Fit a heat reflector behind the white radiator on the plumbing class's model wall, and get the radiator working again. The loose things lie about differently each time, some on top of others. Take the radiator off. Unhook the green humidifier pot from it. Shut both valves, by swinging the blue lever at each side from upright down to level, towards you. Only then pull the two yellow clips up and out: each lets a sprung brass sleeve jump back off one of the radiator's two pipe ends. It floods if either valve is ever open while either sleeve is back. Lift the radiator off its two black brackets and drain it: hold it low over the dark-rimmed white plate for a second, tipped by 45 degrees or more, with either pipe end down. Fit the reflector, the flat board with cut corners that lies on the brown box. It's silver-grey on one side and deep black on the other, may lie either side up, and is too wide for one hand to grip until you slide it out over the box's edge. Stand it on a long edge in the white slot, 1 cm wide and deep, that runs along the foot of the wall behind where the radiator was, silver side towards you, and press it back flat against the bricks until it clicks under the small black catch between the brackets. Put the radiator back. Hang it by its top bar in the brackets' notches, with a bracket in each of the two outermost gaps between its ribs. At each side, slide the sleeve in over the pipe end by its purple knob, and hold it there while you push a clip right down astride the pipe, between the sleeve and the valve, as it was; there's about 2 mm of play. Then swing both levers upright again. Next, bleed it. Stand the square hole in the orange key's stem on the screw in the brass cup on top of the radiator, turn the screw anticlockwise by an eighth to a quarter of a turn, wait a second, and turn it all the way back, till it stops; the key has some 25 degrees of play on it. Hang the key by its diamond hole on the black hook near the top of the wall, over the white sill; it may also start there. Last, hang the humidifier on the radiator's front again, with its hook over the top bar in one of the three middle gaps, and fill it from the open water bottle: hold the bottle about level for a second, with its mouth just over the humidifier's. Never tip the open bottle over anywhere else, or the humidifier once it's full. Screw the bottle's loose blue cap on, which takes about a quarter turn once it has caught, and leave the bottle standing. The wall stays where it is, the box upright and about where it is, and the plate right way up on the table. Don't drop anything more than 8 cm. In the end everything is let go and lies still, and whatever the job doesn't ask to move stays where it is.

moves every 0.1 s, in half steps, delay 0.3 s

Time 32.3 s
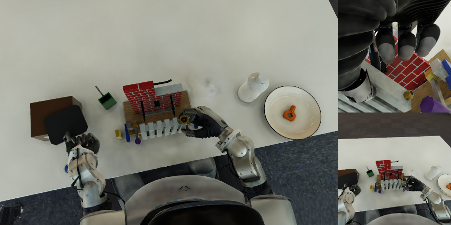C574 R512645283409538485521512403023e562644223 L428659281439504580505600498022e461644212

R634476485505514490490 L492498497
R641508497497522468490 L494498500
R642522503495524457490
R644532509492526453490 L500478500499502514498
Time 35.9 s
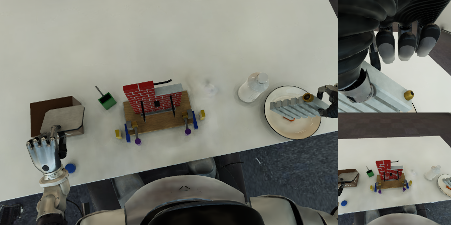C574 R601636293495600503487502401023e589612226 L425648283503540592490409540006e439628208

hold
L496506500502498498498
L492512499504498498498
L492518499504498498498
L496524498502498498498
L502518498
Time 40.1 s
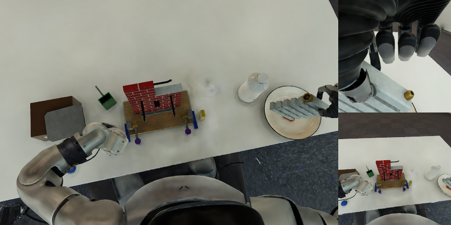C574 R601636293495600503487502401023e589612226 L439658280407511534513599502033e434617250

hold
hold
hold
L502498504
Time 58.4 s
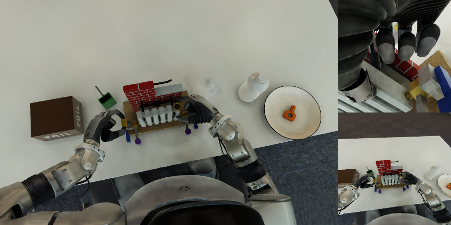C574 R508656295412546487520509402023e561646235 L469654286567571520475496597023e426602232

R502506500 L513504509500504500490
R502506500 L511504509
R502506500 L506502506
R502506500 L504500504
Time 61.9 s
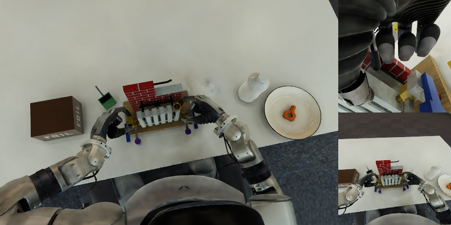C574 R514656294414550488519509402034e564644233 L473655288568571518476498597022e426605235

R434478425572434458508
R406494424565428461507
R386516439563428463505
R380534448565432465500
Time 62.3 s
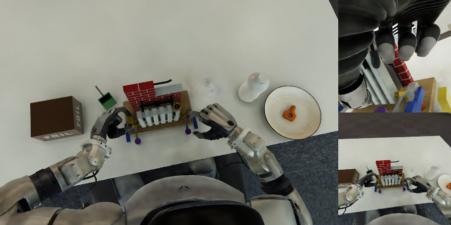C574 R518652283433575497546538419042e572639227 L473655288568571518476498597022e426605235

R386548471565438463500
R393558487563444461500
R416560499549458466500
R438564503536470471500
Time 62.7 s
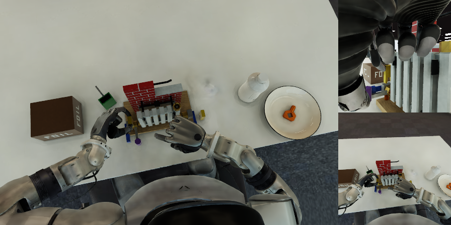C574 R498652274451587508581549467046e567642237 L473655288568571518476498597022e426605235

R470560502519484483500
R488552499509492493500
R498532498
R498514500
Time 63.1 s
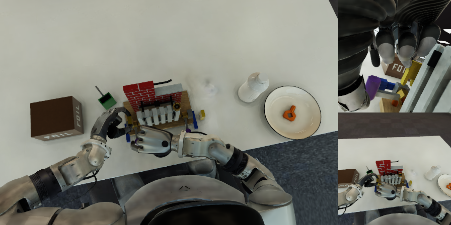C574 R483661274463590524593538502046e557644248 L473655288568571518476498597022e426605235

R508502503
R518502505
R523498508
R523496510
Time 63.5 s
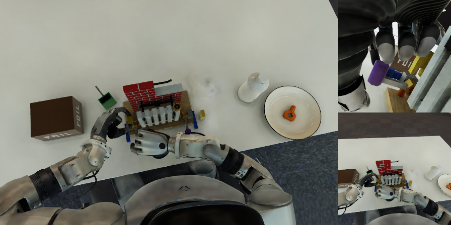C574 R483666274465590526594535505046e556644248 L473655288568571518476498597022e426605235

R515496507
R506496504
R502496504
R502498504
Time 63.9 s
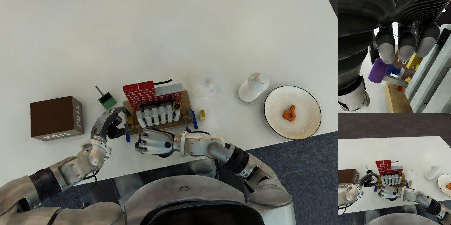C574 R486666275465590525593535506046e558644248 L473655288568571518476498597022e426605235

R502498504
R502498506
R502498506
R502498504
R502498504
R502500504
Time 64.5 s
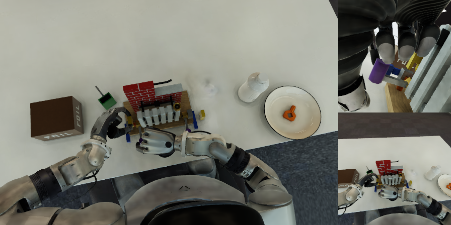C574 R486666275464590525593536506046e559644248 L473655288568571518476498597022e426605235

R502500504
R502500504
R502500504
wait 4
L500510498500498496490
L502520498503496490490
L500526498503496492490
L498524500
L498522500
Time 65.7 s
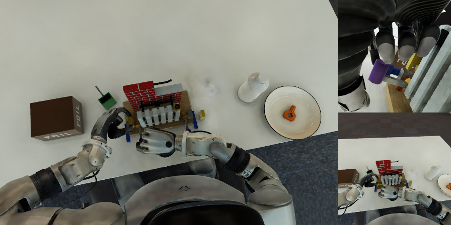C574 R486666275464590524593536506046e559644248 L473656288569569519476498597022e426606235

L498516500
L498516498
L498518498
L500520498
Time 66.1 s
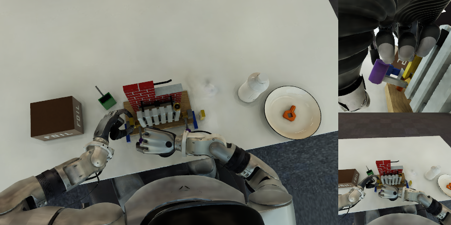C574 R486666275464590524593536506046e559644248 L473660288571567520475498597022e427610235

L500516500
L498510498
L498506498
L498504498
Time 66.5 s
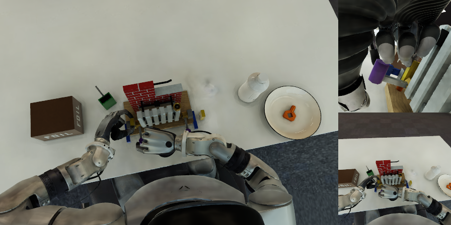C574 R486666275464590524593536506046e559644248 L473662289571567520474498597022e427611235

L498504498
L498504498
L500504498
hold
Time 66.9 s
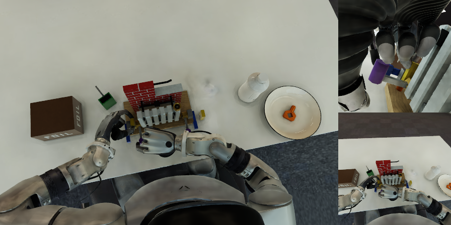C574 R486666275464590524593536506047e559644248 L473663289571567520474498597022e428612235

hold
hold
hold
hold
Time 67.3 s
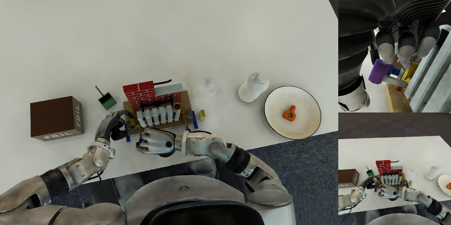C574 R486666275464590524593536506047e559644248 L473663289571567521475497597022e428612235

hold
R490494499
R480490498
R480478496
R485470489
R484468477496490502500 L500502498498500500514
R484470475496490502500 L498502498498500500507
R506470470490496505500 L498502498498500500516
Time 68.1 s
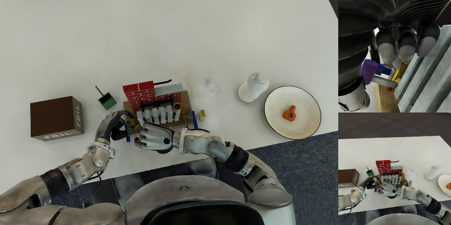C574 R486663278467590528594534501047e558643249 L473663289571567521475497597022e428612235

R529466466483502509500 L502496500502500498516
R559466467466520521496 L485474493504502500509
R576462474453534534500 L467454485506506502500
R579458488446546546500 L483446457527530514505
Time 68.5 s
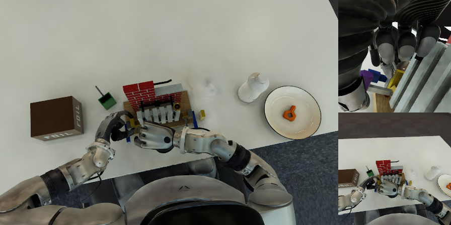C574 R487659277467591526594534498047e559643248 L473664288570568520475498597033e427611235

R572450502446552554500 L509450433546552524505
R573456516444558550494 L552468426560570533506
R578462524441560541494 L582482432563574535505
R579486540437560531500 L606496448563578539506
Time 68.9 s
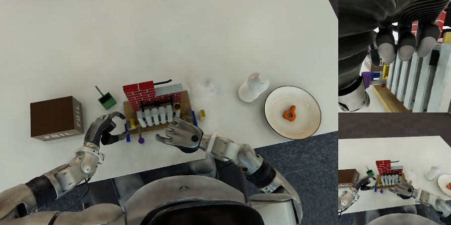C574 R505655276453588509578546457047e570641234 L468657282566572520488484598039e426605231

R578508550434560525500 L614506459560578547505
R566534555436556521500 L616514481558578555505
R558550555438552519500 L611518497557574561500
R540552547449542516500 L603524522555562563500
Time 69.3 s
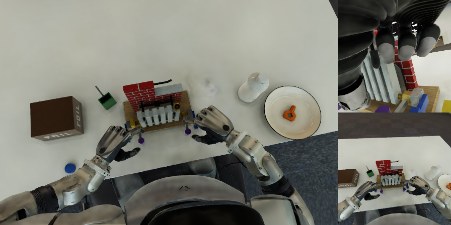C574 R519652283441581502547537420041e573638226 L482655273559578518532456584043e426607231

R531552539457534515500 L595530540553550560500e560570581
R518542526467524511500 L571542546544530548500e561558563
R511536519475516510500 L548546548537516535500
R500520506485506507500 L519544534523506520500
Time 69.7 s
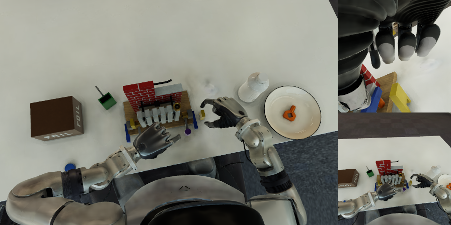C574 R530659294433574496515509402041e571640229 L503658275540588524577453543045e432620241

R492512495494500504500 L505544514511502509500
R487504491 L498526504
R485502491502494502500 L502508500
R483502491502494502500 L492496499
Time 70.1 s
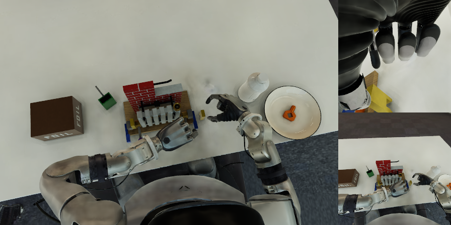C574 R534664298430571495503495400041e569642232 L511667282526589537589463526046e441628249

R483500491502494502500 L482496499
R487500493502494502500 L476496498
R490500495 L476494498
R494502498 L486494499
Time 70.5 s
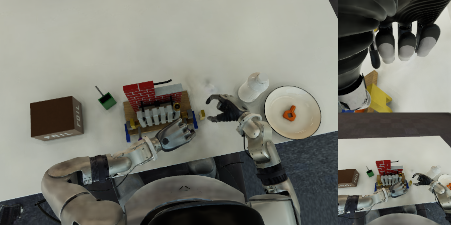C574 R534664298429570494503495400041e569642232 L510668282526589538590463525046e441629249

L492496501
L496496504
L494496504
L494496504
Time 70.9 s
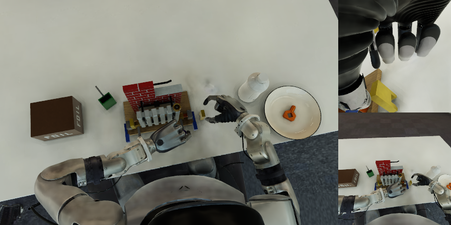C574 R532664297429570493505496400041e569642232 L507668281527589538590463524046e439627248

L496496504
L496496504
L496496504
L496496504
L496496504
L496496504
L496496504
L496496504
L496496504
L496498504
R494514500500498500500 L496496504
R488528499500496500500 L496496504
R486532499498496500493 L496496504
R486528501500496498493 L496498504
R490514503502498498475 L496498504
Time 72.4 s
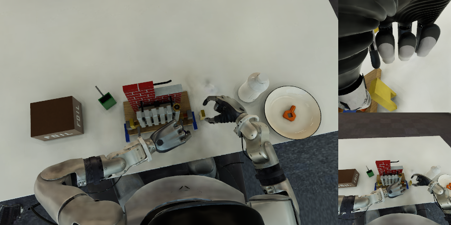C574 R532666297429570493506495400041e568642232 L507668281527589538590463524047e439627248

R494506502502498500478 L496498504
R498500502500500500492 L496498504
R500500502500500500492 L496498504
R500500502500500500492 L496498504
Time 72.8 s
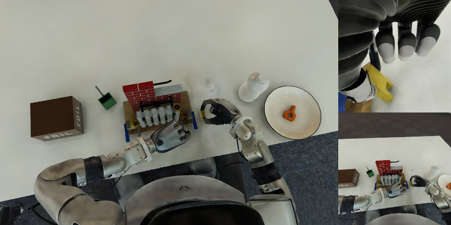C574 R530670297429570491507495400022e567643232 L507668281527589538590463524047e439627248

L496498504
L496496504
L496498504
L496498504
R500472500 L496498504
R500446500 L496498504
R484414501504498500490 L496498504
R468400501508496503490 L496498504
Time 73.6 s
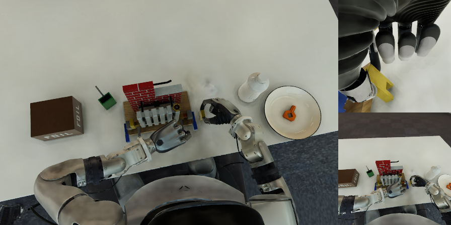C574 R529670297429570491507495400021e567643233 L507668281527589538590463524047e439627248

R460426499506494502490 L496498504
R460462493502494500490 L496498504
R467486489498494500490 L496498504
R473490492 L496498504
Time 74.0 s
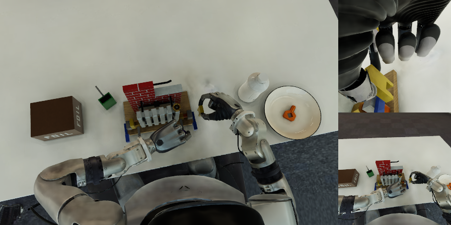C574 R526656297428569491510497401021e567643235 L507668281527589538590463524047e439627248

R478492494500496498490 L496498504
R482498497 L496498504
R484502497 L496498504
R484504497500500498490 L496498504
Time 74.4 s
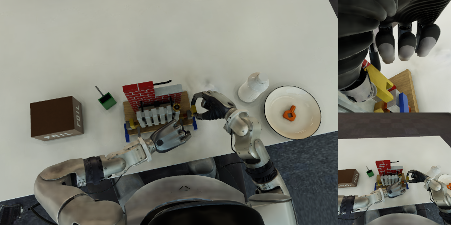C574 R520653296428569488513496401021e565644237 L507668281527589538590463524047e439627248

R484504499 L496498504
R484502501 L496498504
R490500501 L496498504
R496498502 L496498504
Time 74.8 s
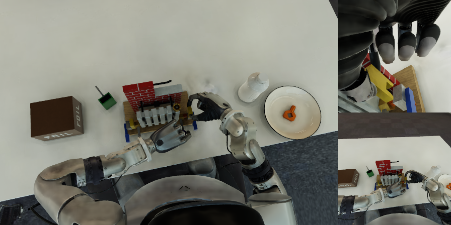C574 R517654295429569487513495401021e564644238 L507668281527589538590463524047e439627248

L496498504
L496498504
L496498504
L496498504
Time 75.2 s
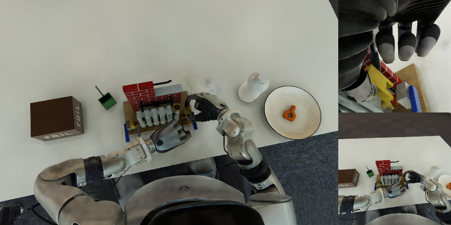C574 R516654295429570487513495401021e563644238 L507668281527589538590463524047e439627248

L496498504
L496498504
L496498504
L496498504
L496498504
L496498504
L496498504
R500512500498506500490 L496498504
R500522500498508500490 L496498506
R502522500496506500490 L496498504
R502524500 L496498504
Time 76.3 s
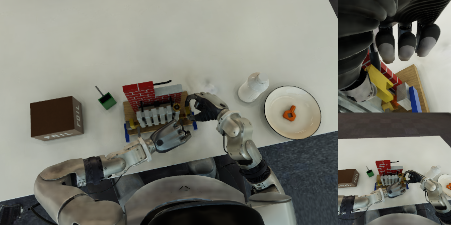C574 R516654295429570488513496401021e563645238 L507668281527589538590463524047e439627248

R502524498 L496498504
R500526496 L496498504
R502524494 L496498504
R502520498 L496498504
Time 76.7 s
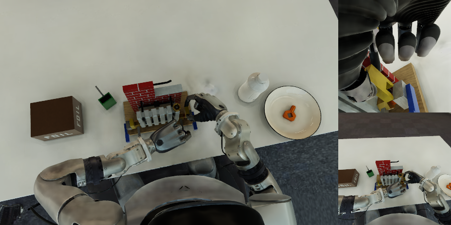C574 R516656296429570490510496401021e562645237 L507668281527589538590463524047e439627248

R502520498 L496498504
R502524498 L496498506
R502522498 L496498504
R502516498 L496498504
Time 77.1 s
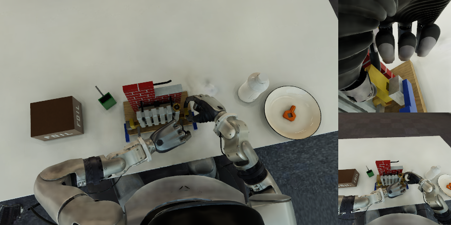C574 R515659296429570490510496401021e561645237 L507668281527589538590463524047e439627248

R502510498 L496498506
R502506498 L496498504
R502506498 L496498504
R502506498 L496498506
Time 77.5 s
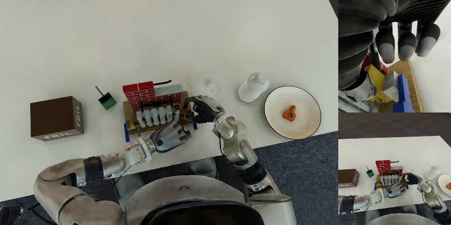C574 R515661296429570489511495401021e561645236 L507668281527589538590463524047e439627248

R502504498 L496498504
L496498504
L496498504
L496498504
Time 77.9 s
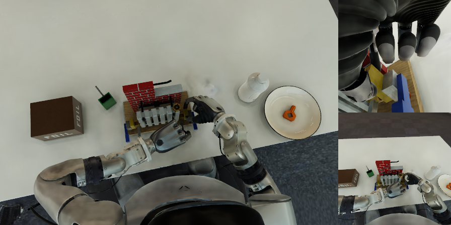C574 R515662296429570489510495401021e561645236 L507668281527589538590463524047e439627248

L496498504
L496498504
L496498504
L496498504
L496498504
L496498504
R502502500500500500514 L506492504
R500502500500500500509 L514488505
R502502500500500498516 L514476505
R498494502504500500517 L512464505
R514478503504500500510 L512462501
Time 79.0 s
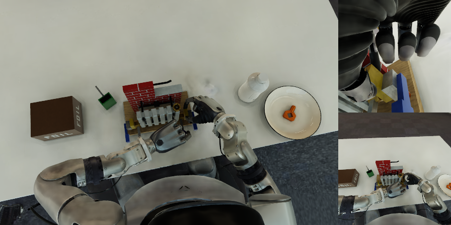C574 R516662295429570489510494401022e561645236 L508668281526589537590463524047e439627248

R528460504 L512466499
R552476498506498498519 L487474485491492485506
R567500493510496497518 L462480471482480472506
R560520499519496491526 L427480462473458456513
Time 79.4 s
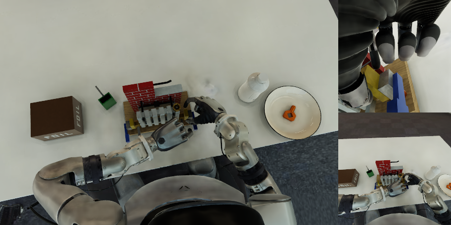C574 R517661295430570489509494401038e563645235 L508664282525589538590464525047e438625247

R547524512523498490520 L409476461470444443512
R527534518529496494517 L390478473469436439517
R517544519530496498510 L383480489471434441513
R501544514526496504505 L379492504468436443514
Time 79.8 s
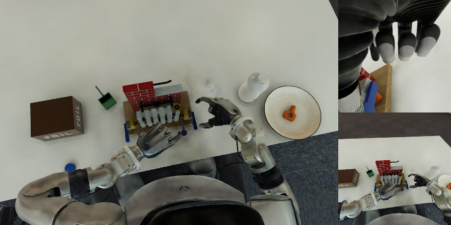C574 R528662295433574493511499401067e568642231 L497662276533589532576455546057e432621238

R489540507521498510500 L376506514466438447510
R488520503513498509500 L389524533464440449506
R492508501506498504500 L400536546462442451500
R496498502 L433544555465450457500
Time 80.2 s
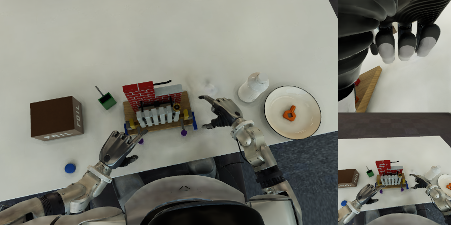C574 R530671297432574505511517402079e569642231 L473661273549581532530450581078e427611227

R498498504 L459546559471458466500e513550507
R498498504 L480538549478468476500e513546507
L487528541485476485500
L492516523491486493500
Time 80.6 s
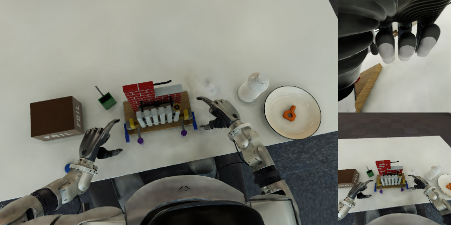C574 R530672297431572506512519402079e568642231 L461669281559574532491466594079e427613228

L495508512496494498500
L496502504
hold
hold
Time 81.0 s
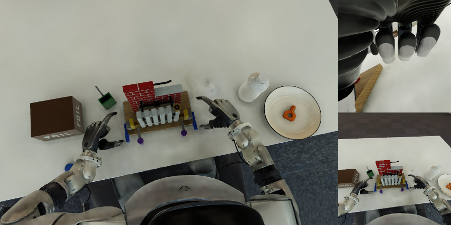C574 R529672298431572506512519403079e568642231 L459672286561572533480473594079e429618229

hold
R480500496 L522500506
R461502491 L542502507
R467478491 L538480503
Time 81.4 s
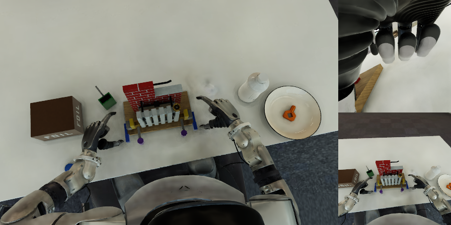C574 R529672298431572506512519403079e567643231 L459673286560572533480474594079e429618229

R483456491 L520456498
R488438499 L512438503
R487430509 L511432513
R486436521 L510440525
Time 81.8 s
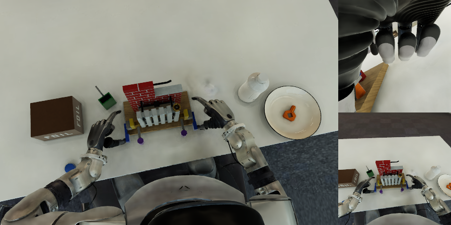C574 R525671297432573506511519402079e566644231 L463671287559573533479474594079e429618229

R488442531 L509446535
R494464528 L506464531
R496480520 L504476524
R499490516 L499486518
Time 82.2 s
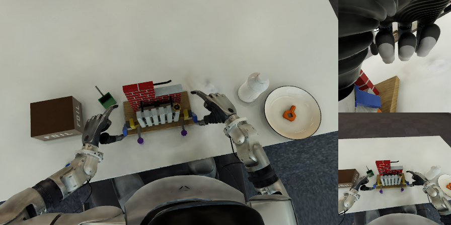C574 R524660299432573506512519403079e566643232 L463662289559574533479474594079e427611229

R499490518 L496486520
R499492512 L497490514
R502496506 L497492510
R502494506 L500494506
